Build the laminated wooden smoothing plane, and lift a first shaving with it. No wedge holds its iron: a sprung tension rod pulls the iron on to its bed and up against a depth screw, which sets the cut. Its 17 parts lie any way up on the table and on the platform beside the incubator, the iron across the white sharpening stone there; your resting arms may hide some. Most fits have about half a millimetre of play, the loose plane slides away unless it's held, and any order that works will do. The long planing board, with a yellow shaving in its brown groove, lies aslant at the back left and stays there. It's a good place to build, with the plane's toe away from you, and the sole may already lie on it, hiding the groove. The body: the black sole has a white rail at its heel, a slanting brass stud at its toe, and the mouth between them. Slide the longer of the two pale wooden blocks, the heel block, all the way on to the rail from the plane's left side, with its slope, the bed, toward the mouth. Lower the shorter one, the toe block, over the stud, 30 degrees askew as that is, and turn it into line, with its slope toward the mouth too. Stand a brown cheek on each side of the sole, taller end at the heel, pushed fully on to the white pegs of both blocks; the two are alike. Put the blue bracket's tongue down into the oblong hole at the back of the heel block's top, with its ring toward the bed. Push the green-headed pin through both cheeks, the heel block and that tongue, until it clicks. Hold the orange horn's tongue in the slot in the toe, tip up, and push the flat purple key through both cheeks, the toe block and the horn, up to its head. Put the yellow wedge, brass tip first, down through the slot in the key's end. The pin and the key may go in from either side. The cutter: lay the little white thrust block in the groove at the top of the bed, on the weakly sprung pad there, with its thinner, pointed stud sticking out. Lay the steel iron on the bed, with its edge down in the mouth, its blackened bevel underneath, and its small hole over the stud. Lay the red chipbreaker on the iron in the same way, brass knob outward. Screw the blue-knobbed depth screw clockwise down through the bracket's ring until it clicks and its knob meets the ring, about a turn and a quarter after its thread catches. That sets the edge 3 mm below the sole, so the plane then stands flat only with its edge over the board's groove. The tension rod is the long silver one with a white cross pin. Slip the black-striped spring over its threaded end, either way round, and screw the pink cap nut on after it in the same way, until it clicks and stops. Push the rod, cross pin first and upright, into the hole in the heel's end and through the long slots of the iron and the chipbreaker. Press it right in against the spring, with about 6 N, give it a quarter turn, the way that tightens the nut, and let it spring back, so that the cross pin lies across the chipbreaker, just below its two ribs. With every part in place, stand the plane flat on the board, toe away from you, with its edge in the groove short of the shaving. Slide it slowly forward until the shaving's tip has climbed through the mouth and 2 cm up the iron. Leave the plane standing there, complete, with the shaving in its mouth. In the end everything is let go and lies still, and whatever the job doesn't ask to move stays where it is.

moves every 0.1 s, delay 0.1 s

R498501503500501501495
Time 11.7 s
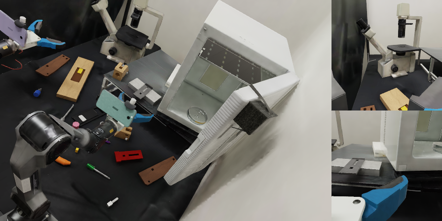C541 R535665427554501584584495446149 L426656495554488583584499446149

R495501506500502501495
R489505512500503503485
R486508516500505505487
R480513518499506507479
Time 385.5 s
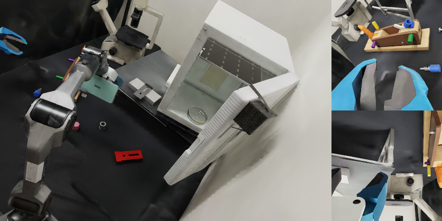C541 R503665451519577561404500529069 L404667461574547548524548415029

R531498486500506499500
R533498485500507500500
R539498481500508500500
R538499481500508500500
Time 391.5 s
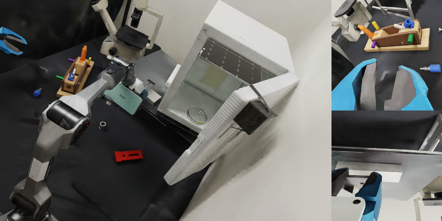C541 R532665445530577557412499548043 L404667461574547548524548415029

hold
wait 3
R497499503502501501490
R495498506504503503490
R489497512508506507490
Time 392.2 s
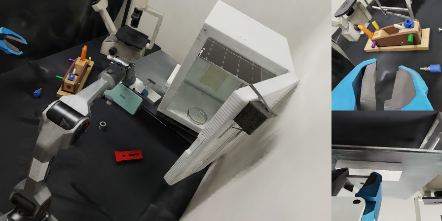C541 R532664446530575558412498548043 L404667461574547548524548415029

R482497516512508511490
R477497520514510515490
R474496522516510517490
R473495522516510518490
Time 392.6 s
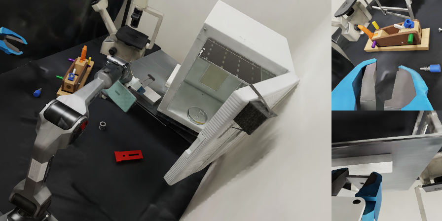C541 R527662452528570565419481555043 L404667461574547548524548415029

R473495521516510519490
R473495519516510519490
R473494518515510520490
R473494517515510520490
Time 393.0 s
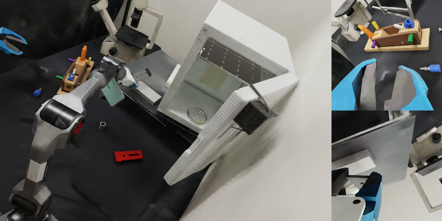C541 R519660459524563574432457559043 L404667461574547548524548415029

R472493516515509520490
R473493515514508521490
R473493514514508521490
R473493513513508521490
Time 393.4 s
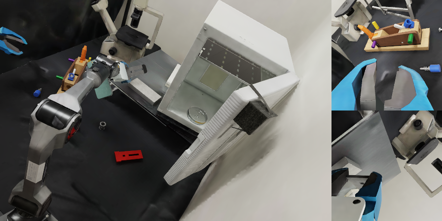C541 R511657464519555581450435556043 L404667461574547548524548415029

R473493513513508521490
R473493512513507522490
R474493511513507522490
R474493510512506522490
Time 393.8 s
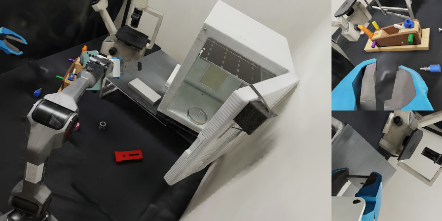C541 R502655468516547587472418550043 L404667461574547548524548415029

R474492509512506522490
R475492508511505522490
R475492507511505523490
R475492506511505523490
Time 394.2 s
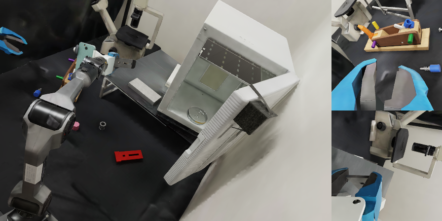C541 R494652470512539591495408540043 L404667461574547548524548415029

R475492506511505523490
R475491505511505523490
R476491505510504523490
R477491504510504524490
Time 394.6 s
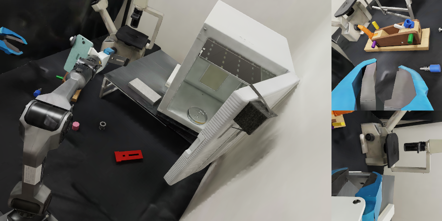C541 R486649472509531595522407528043 L404667461574547548524548415029

R478490503510504523490
R478491502510504524490
R478491502509503524490
R479496503508503524490
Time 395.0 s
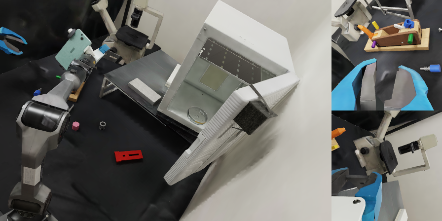C541 R479646473507522597545412517043 L404667461574547548524548415029

R480501504507503525490
R481510506505503525490
R482517508503503526490
R482524510502502525490
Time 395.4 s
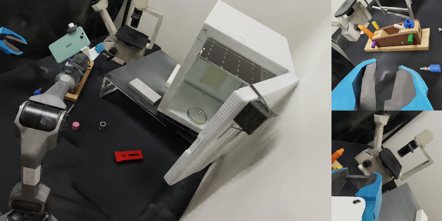C541 R472646475506517598569428508043 L404667461574547548524548415029

R481529511501502525490
R481531510501502525490
R480530509501502525490
R480528508501502525490
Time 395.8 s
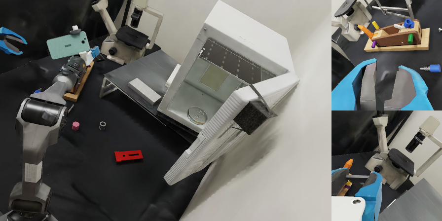C541 R466653477504516599586449505043 L404667461574547548524548415029

R480526507501502526490
R481524506501502525490
R483522505501502523490
R487519504501501518490
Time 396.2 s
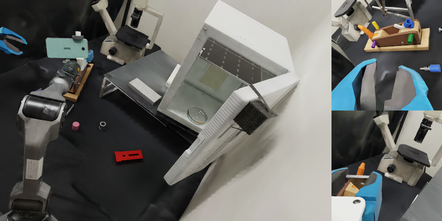C541 R460660479503515599596472502043 L404667461574547548524548415029

R490517503500501516490
R491515503500501514490
R492514502500501512490
R492514502500501510490
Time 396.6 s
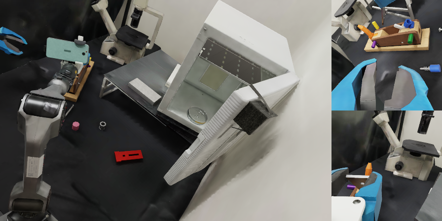C541 R457663480502514599599487500043 L404667461574547548524548415029

R493514501500501509490
R494514501499501509490
R494514501499501510490
R497512501499501509490
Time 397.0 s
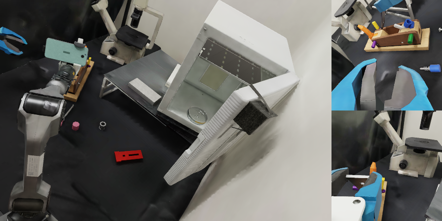C541 R454665480501514599600494500043 L404667461574547548524548415029

R499510500499501506490
R500508500499501504490
R500508500
R500507500
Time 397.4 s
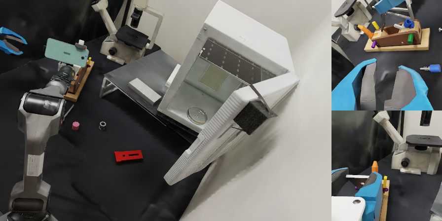C541 R454665480501514599600498499043 L404667461574547548524548415029

R500508500
R500507500
R500506500
R500503500
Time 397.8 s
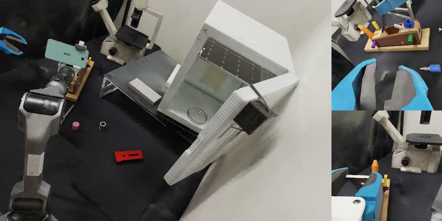C541 R454667480501515599600499499043 L404667461574547548524548415029

hold
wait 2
R500500500
R500502500
R499505500
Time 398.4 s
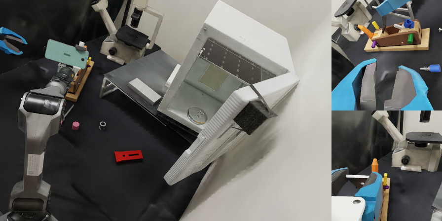C541 R454667480502515599600500498043 L404667461574547548524548415029

R499509500
R499514499
R499517499498500499490
R498518500
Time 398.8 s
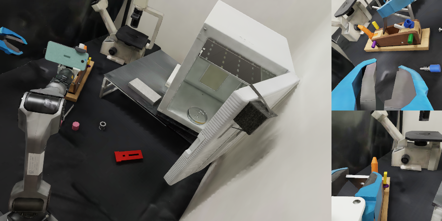C541 R454670480502514599600501498043 L404667461574547548524548415029

R498521500
R500524500
R500522500
R500515500
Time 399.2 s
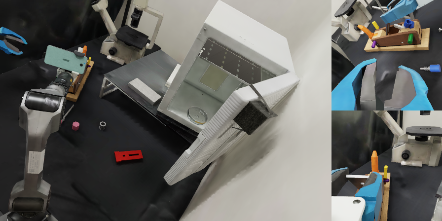C541 R454676480502516599600501498043 L404667461574547548524548415029

R499511500
R500509500
R500509500
R499509500
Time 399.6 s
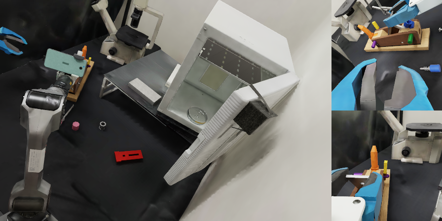C541 R454679480502516599600500498043 L404667461574547548524548415029

R499509500
R499508499
R500506499
R499504499
